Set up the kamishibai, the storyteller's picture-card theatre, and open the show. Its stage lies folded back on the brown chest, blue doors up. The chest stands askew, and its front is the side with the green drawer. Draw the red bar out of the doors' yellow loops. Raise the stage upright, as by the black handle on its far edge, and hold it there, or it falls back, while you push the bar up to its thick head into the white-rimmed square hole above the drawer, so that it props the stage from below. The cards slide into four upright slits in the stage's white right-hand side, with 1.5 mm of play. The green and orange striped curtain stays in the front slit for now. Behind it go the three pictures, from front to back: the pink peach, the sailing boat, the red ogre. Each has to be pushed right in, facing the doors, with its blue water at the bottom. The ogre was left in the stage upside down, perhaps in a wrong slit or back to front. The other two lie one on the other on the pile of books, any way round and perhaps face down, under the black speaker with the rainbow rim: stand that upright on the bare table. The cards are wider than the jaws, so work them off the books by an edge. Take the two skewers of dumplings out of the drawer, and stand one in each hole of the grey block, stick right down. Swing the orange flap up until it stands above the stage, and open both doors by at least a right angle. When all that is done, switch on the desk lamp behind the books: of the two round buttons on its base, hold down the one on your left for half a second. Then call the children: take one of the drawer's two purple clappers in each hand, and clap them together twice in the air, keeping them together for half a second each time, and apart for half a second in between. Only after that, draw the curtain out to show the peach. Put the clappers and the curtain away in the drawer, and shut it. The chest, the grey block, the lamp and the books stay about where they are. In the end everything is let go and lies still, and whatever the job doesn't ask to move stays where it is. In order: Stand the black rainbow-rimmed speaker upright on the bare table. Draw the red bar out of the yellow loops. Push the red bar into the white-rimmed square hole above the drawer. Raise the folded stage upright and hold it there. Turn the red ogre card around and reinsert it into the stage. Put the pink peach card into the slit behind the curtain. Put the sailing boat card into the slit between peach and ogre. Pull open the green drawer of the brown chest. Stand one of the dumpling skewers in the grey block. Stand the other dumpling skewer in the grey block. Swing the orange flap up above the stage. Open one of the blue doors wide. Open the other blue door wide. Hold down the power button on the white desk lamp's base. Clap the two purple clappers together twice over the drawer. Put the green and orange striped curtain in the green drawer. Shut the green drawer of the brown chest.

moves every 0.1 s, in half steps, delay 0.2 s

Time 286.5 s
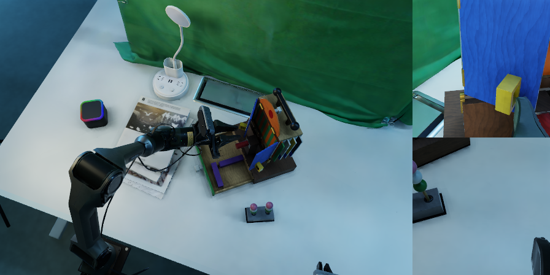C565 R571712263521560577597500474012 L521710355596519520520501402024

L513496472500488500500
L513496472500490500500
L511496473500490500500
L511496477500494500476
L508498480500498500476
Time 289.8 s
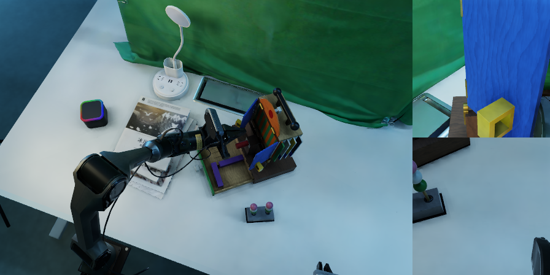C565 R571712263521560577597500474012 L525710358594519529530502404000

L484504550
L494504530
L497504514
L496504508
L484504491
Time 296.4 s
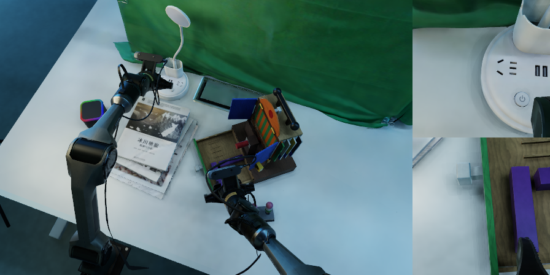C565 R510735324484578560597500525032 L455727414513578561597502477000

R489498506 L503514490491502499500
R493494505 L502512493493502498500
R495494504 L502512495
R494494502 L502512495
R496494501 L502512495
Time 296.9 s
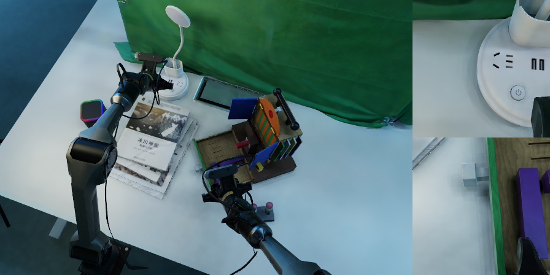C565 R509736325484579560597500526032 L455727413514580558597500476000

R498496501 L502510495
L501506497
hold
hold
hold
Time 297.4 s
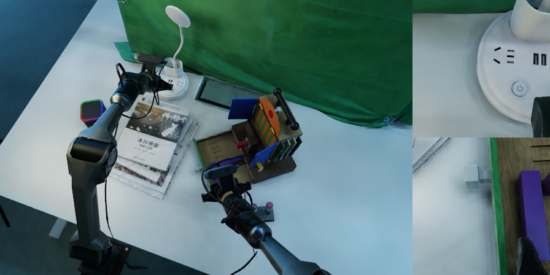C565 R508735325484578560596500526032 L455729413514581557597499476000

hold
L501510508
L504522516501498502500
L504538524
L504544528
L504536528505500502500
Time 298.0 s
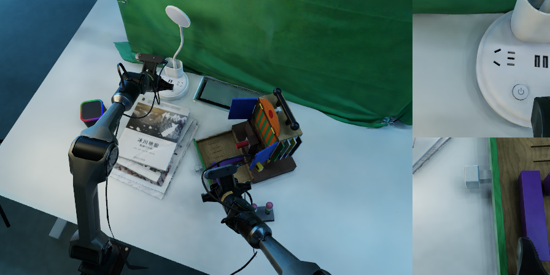C565 R508735325484578560596500526032 L455731414514582556597499476000

L504526524507500502500
L503520520507500502500
L502516516
L502514512
L501514508
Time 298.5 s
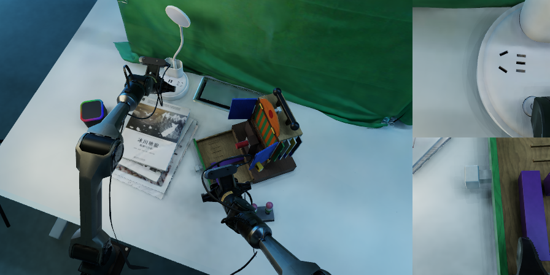C565 R508735325484578560596500526032 L456739418514582556597500476000

L501512508
L500514506
L501518504
L500518500
L499516498
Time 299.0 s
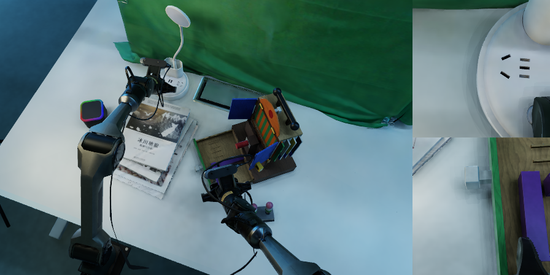C565 R508735325484578560596500526032 L456741419514581557597500476000

L499514496
L499512496
L499512496
L499512496
L499512496
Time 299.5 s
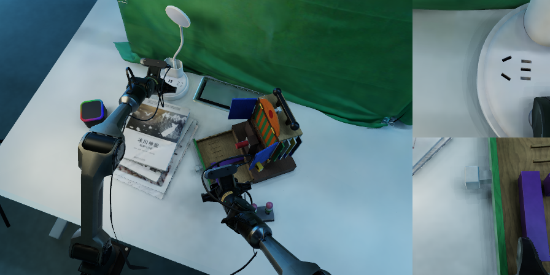C565 R508735325484578560596500526032 L456742419514580558597500477000

L501512496
L500512494
L500510494
L500510494
L500510494
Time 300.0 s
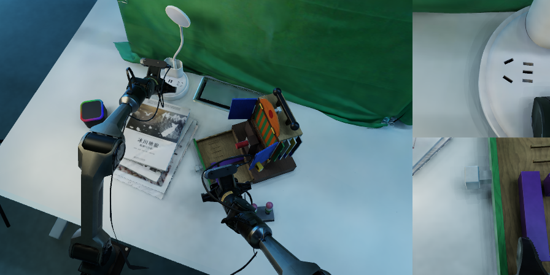C565 R508735325484578560596500526032 L456742420514579559597501477000

L500510494
L501510496
L501508496
L501508496
L501508496
R499510503498498501500 L500494494
R498518507 L499482492
R496534512 L502458487
R498552518 L503436480498502501500
R500552517 L518430462497514499532
R501546515498500501500 L533426450500524500532
R502532510 L538426463508524497522
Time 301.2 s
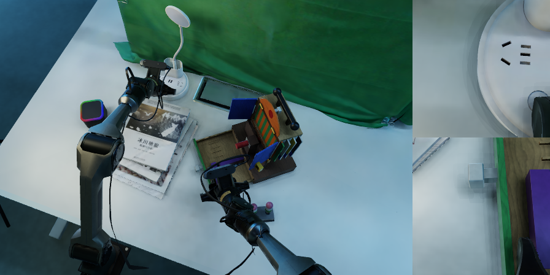C565 R507740327482578560596501528032 L456742415513584553597501476005

R503524508 L546426462511526494505
R499522504 L548428455510528492500
R501524502 L546428451511530494500
R500522500 L547428449510530492500
R499520498 L546430445512530491500
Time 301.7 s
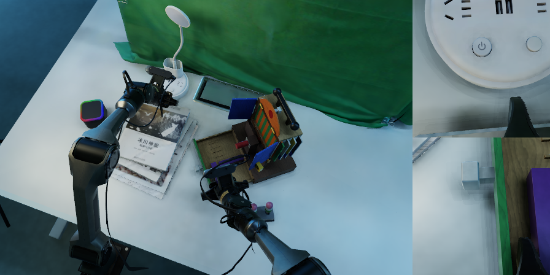C565 R507743329482577561596501528032 L462738402520587544591499459032

R499520498 L544432444512530491500
R499518498 L543434442512532491500
R499518498 L542436440514532491500
R499514498 L542436438513530489500
R497510497 L539442437515530488500
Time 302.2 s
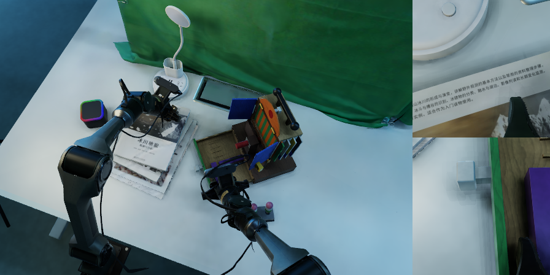C565 R508744329482577561596501527032 L469734386531588536580496440032

R497508497 L539448437515530488500
R496508495 L537454438515530488500
R496506495497498499468 L533460439517528488500
R496506495497498499468 L529466439519526487500
R502498499500500500483 L527470439521526486500
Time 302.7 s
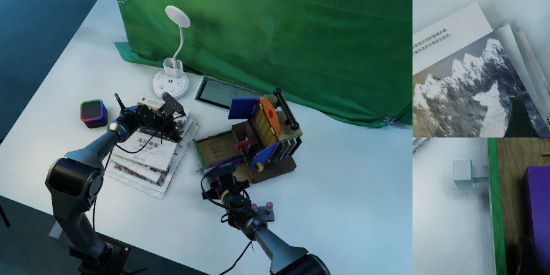C565 R508745329482578560596501527025 L474732367542587526564492424032

R504496501500500500484 L521466471519516489500
R504496501500500500484 L518466472519514489500
R504498501 L515470465521514488500
R504498501 L515476448521518488500
R504498501 L513472472520512491500
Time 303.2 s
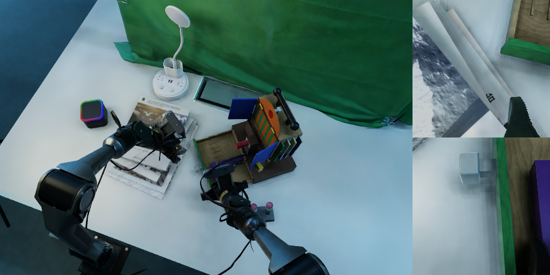C565 R507746329482578559596501528018 L477734352550584519550490414032

L509474478521510493500
L505476477521508493500
L503478473521510493500
L505478479521508493500
L505474490521506493500
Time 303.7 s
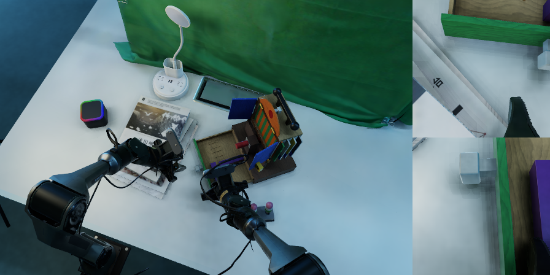C565 R507746329482578559596501528018 L478736339555582516539492408032

L504474499519504493500
L504474505517502494500
L503474508517500494500
L503474509515500495500
L504474511515500495500
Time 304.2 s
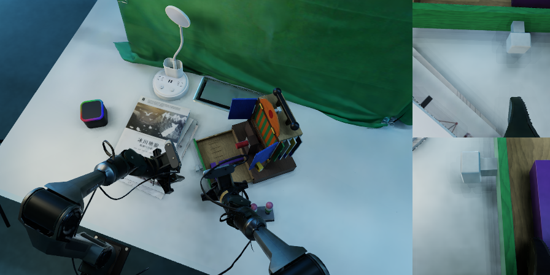C565 R507746329481578559596501529018 L477738331557581515532495406032

L504474511516500496500
L504476511516498496500
L504474518515496495500
L504472524515496495500
L506470528515496495500
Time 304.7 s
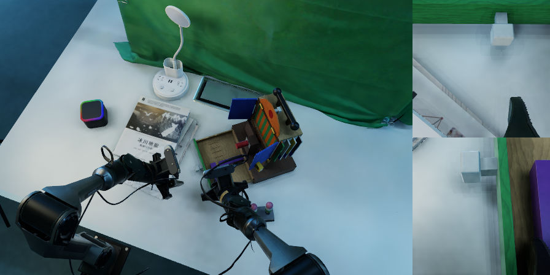C565 R507746329481579559596501529018 L476738328557581514530496405032

L506472528513496495500
L506472528513494495500
L506472528513494495500
L504476524511496496500
L504482518508498497500
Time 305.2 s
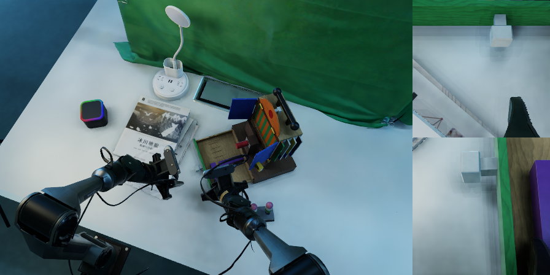C565 R507746329481579559596501529018 L477738328558580516530497405032

L504488511
L500494506
hold
hold
hold
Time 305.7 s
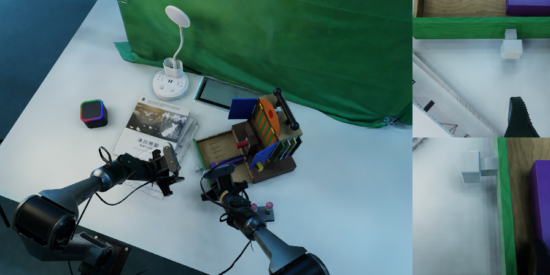C565 R507746329481579559596501529018 L477735331559578520531501405032

R501494497 L503492497
R502490495 L505486492
R503472490 L514470480498502501500
R504456488503500497490 L517458470498506501500
R510434475504496494490 L517448464
R515422465506494494490 L515446459494504502500
R516420456507488491490 L514458467495502504500
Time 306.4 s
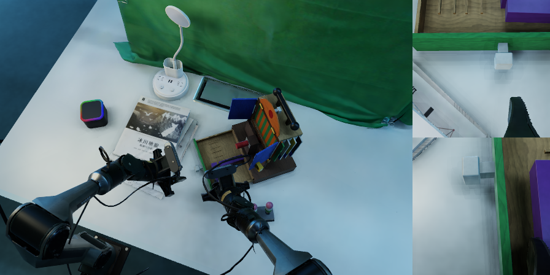C565 R508741327481578559596502528018 L479729329559578521531502405032

R517424452509484488490 L513470478
R518430451510482486490 L512478487
R516428456509480484490 L525490504499500503500
R512424462511476483490 L537500519
R507426466511476483490 L542508527
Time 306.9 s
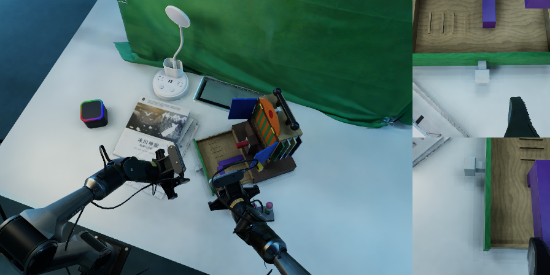C565 R513725318482576562594494535018 L483720325559578520531501405032

R499424468511474483490 L547520536
R493422469511472483490 L553526540500500500500
R489422474512472485490 L553530540
R484414472512468487490 L555532542
R481414471513466489490 L559536540
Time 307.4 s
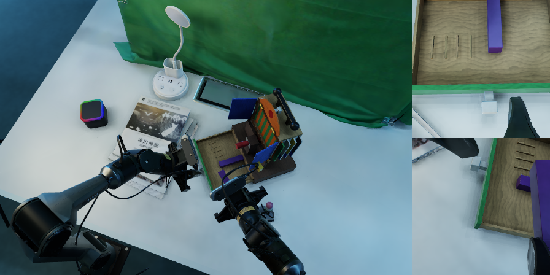C565 R515711311480574564585481549018 L492722331559578519531500405032

R480420469511468490490 L555536535
R481430471510472492490 L549536529
R484442474508474493490 L540532522
R486450478509478495490 L534530518
R484456480508482497490 L529526515
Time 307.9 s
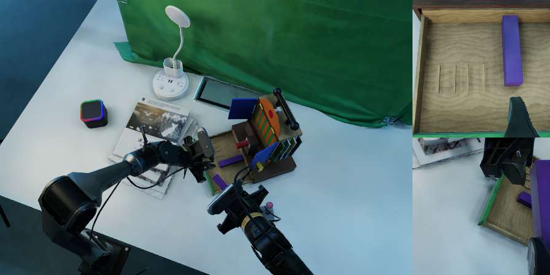C565 R513697305473572563572472563018 L502728339560578519531500405032

R486462486508486499490 L524522513
R488466490506488500490 L520520508
R488470491506488500490 L517518505
R488470491506490500490 L517518505
R488470491506490500490 L517518505
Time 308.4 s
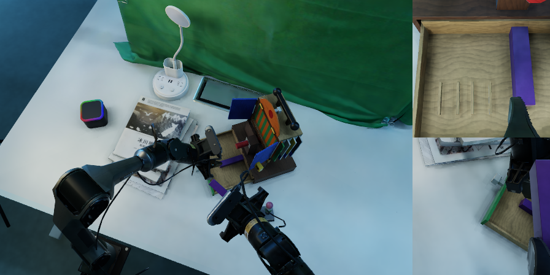C565 R512692301468572562564468570018 L507731342560578519531500405032

R488470491506490500490 L517520505
R490472495504492501490 L512518504
R491478499504494501490 L509514501
R492482501 L504510499
R492484503 L504508499
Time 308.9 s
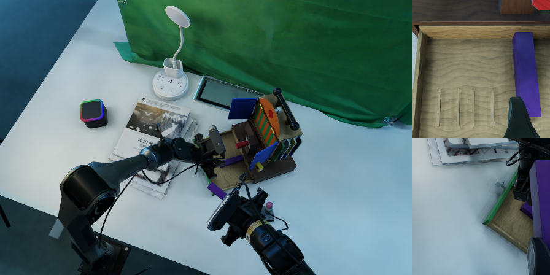C565 R512689299466571561560466573018 L509733343560578519531500405032

R492484503 L503508497
R492482503 L504508499
R492486503 L504508499
R496492501 L502506499
R498496501
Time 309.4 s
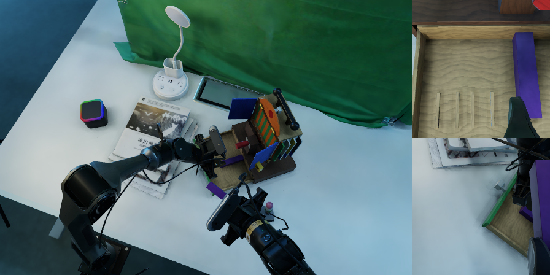C565 R511688299465571562559466573018 L510734343559578519531500405032

hold
hold
hold
hold
hold
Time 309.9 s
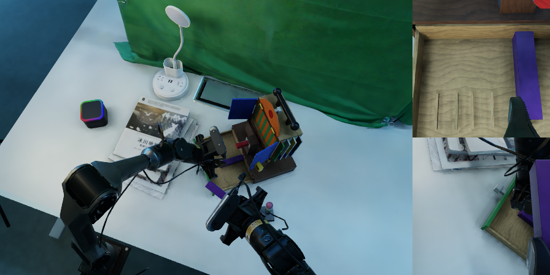C565 R511687299465570562559465573018 L510734343559578519531500405032

L504508501502498499500
L509518501
L513532500
L513540500
L510540498
L506528498
L503522497
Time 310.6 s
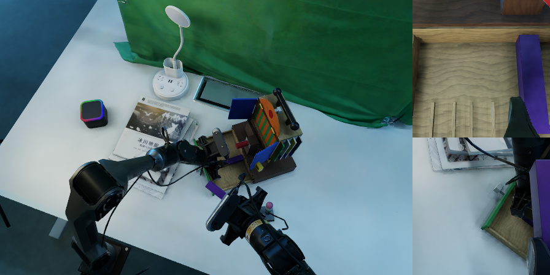C565 R511687299465570562559465573018 L513738344560577521532501405032

L501520497499498503500
L501522497
L501522497
L501516497
L499514498
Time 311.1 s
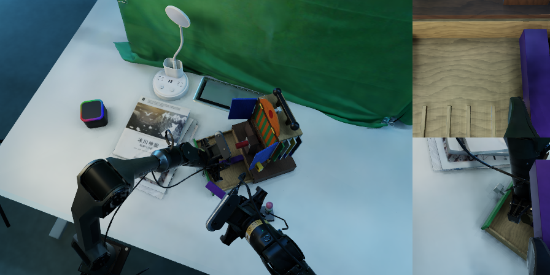C565 R511687299465570562559465573018 L514743344559578521532501405032

L501516497
L499514498
L499510496
L499506496
L496504495
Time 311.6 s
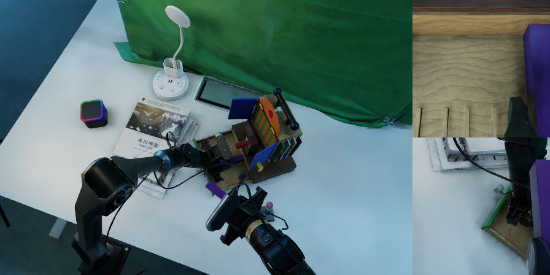C565 R511687299465570562559465573018 L514745344559578521533501405032

L496504495
L496504495
L496504495
L497502497498500501468
L499500498500500500468
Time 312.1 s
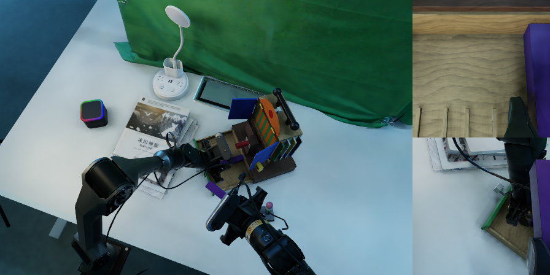C565 R511687299465570562559465573018 L514746344559578521533501405032

L499500498500500500482
L499500498500500500484
L499500498500500500484
L499500498500500500484
hold
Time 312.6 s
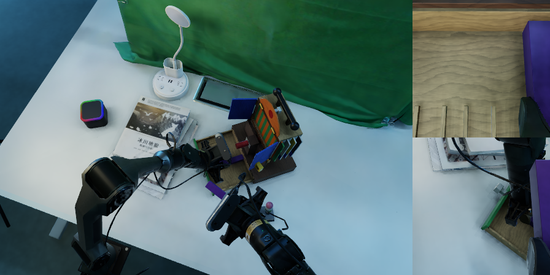C565 R511687299465570562559465573018 L514746344559578521533501406018

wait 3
L497496499
L495490498
L490472495
L486456497
R499500498 L480434490503506497490
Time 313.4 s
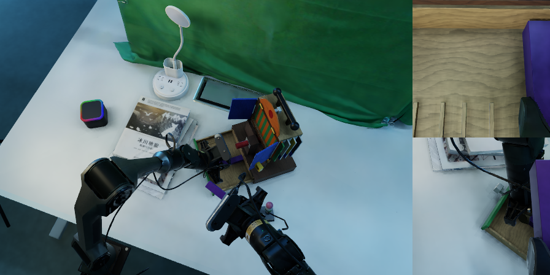C565 R511687299465570562559465573018 L513746343558578521533501406018

R501500497 L475420484505510496490
L478438487503508497490
R510494486 L475442479506512498490
R517488477 L469442468508516499490
R521486471 L465436462510520498490
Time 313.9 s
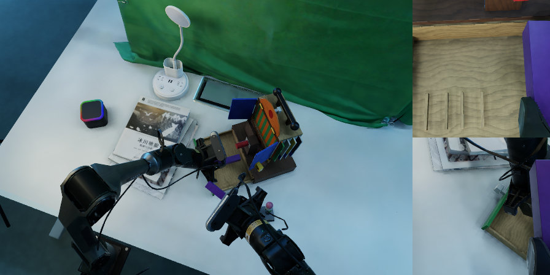C565 R511687299465570562559465573018 L510734340560577520528504404018

R528488460 L461436457514524497490
R533488450 L460438453516526496490
R536488447 L459442451516526496490
R530492453496500499490 L463438452518530496490
R524496461 L463436452520534497490
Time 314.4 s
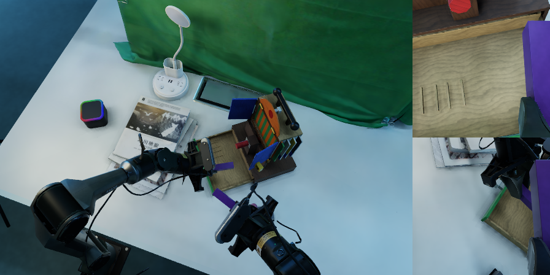C565 R516682292464569563560465572018 L503723330564575517514510401018

R516502475 L473452465516526498490
R495514510 L477450472518528498490
R477522536 L481448477520528497490
R474522539 L486456484518524498490
R473516544 L487462488515520499490
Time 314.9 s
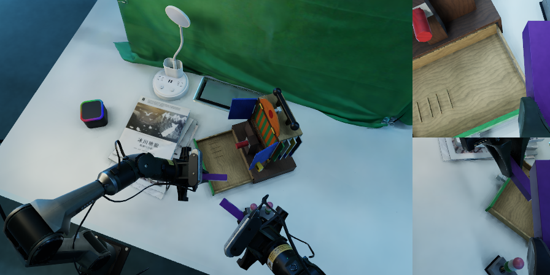C565 R518680287464570562559466573018 L497712321569571511494521402018

R475512543 L489464493515516499490
R475510543 L492464496514514497490
R479510537 L493466498512512498490
R482508532 L494468500510510498490
R487506528 L494472502508508499490
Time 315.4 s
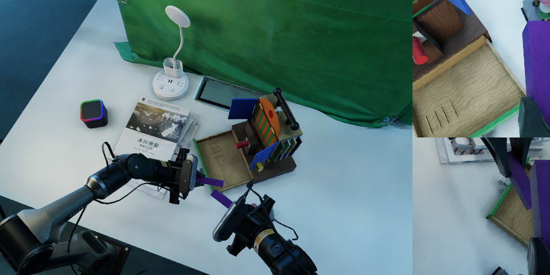C565 R514684294464571560559467574018 L495707317571570508481530407018

R488506526 L495474504508506499490
R489506523 L495476504508506499490
R489506523 L495476504508506497490
R489506523 L495476504508506497490
R490504520 L498478505508504497490
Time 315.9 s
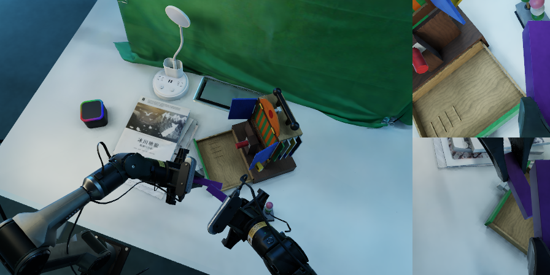C565 R511686297464571560558467574018 L494704316572570506475533409018

R495500517 L500480506506502498490
R497498514 L501482508
R498500511 L499484509
R497500510 L499484509
R499500509 L499484509
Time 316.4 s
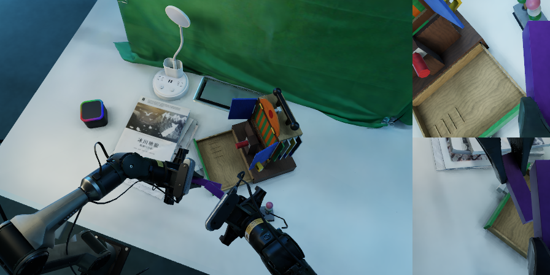C565 R510686299464571560559467574018 L493703315572569506473535411018

R499500509 L500488506
R500500506 L499494504
hold
hold
hold
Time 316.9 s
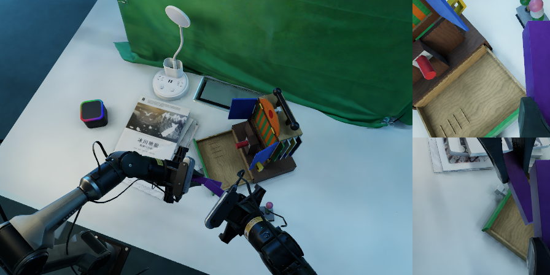C565 R510687300464571561559466573018 L494702316572569506473537411018

hold
R501510504501498502490 L499488496497500499490
R503520508 L498478494
R502522506 L498482494
R501528504500498500490 L497484492497500497490
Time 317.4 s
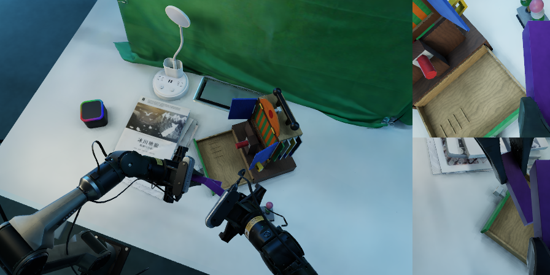C565 R510686301463570562560466573018 L493700316573568506473537411018

R503528501 L497484492
R503530503 L499482492
R503528503500498500490 L500482494
R503528503 L500484494
R504526501 L498486494
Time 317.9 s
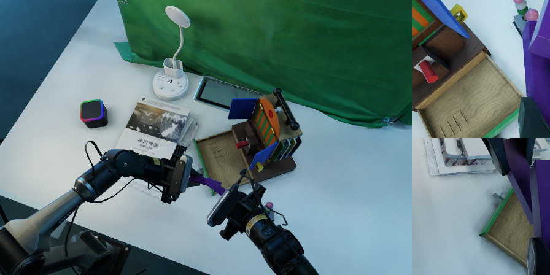C565 R510690302462568563560466573018 L493697314573568505473535410018

R504524501 L498486494
R504522499 L500490494
R505522496 L502492493
R507524495494500496490 L504494492
R506524494494500496490 L504494492
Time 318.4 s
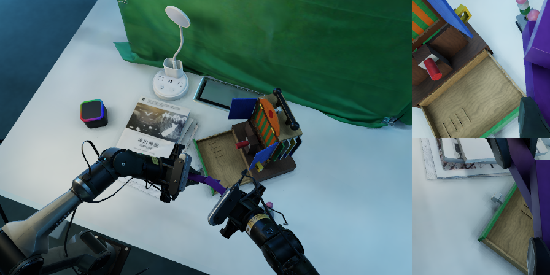C565 R510691304460566564560466573018 L492695315573568506475535410018

R506524494494500496490 L504494492
R506522494494500496490 L504494492
R506522494494500496490 L504494492
R506520494494500496490 L504494492
R507518495494500496490 L504494494
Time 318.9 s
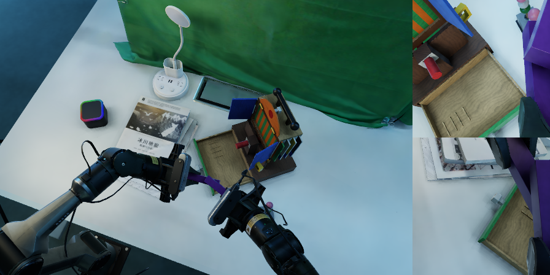C565 R510691304460566564560466573018 L492695315573569507474536410018

R507516495494500496490 L504492494
R507516495494500496490 L504492494
R507516495494500496490 L504492494
R507516495494500496490 L504494494
R507516495494500496490 L504494494
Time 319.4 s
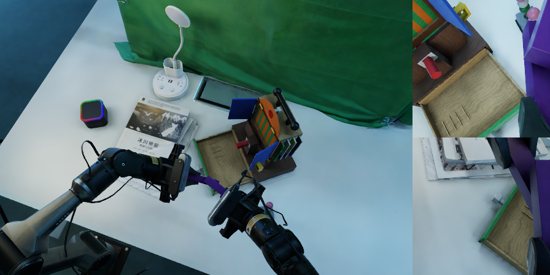C565 R510691304460566564559466573018 L492695315572569506474535410018

R505504490494500496490 L506506500
R502492487494502496490 L508518504
R498478482495502498490 L510534509
R495462481 L511548517
R495464487 L507544521
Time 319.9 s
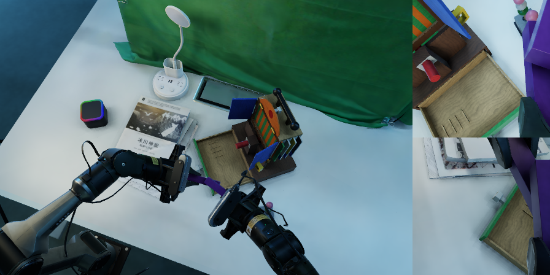C565 R510691303461567563559466573018 L492695314573568505473536411018

R493464492 L500540523
R492462496506498504490 L494540524498494507490
R491462499506498506490 L491540522499494509490
R491462499508498505490 L489540523499494509490
R490462502508498505490 L487540524499492509490
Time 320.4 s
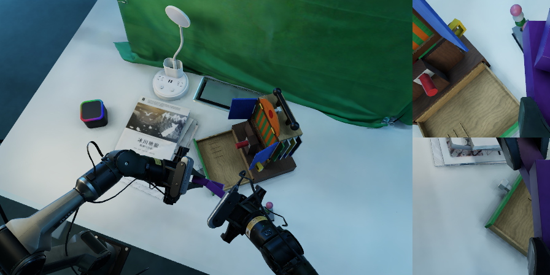C565 R511692301464571560559468574018 L495696313576564502472537411018

R492468501508498505490 L488534521499492509490
R496488506506500504490 L489510510500494506490
R500508506 L490490502
R501514508 L492484496
R501520508 L494476494
